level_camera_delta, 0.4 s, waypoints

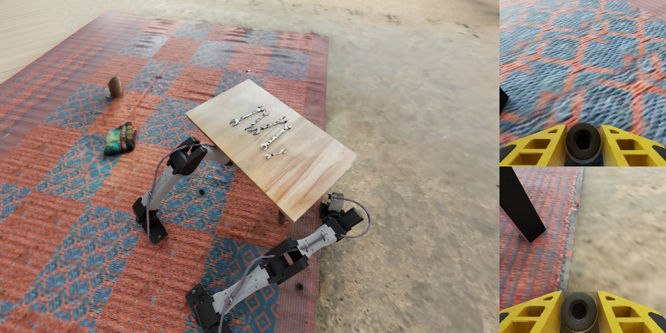R 365 893 358, 11 57 81, 99 2 -15, 23. L 58 891 702, 61 44 65, 73 0 -69, 23. Camera 909, 0 84 54, 100 0 0

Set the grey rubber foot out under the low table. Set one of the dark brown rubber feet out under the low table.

R500500500500500500527 L500500500500500500526
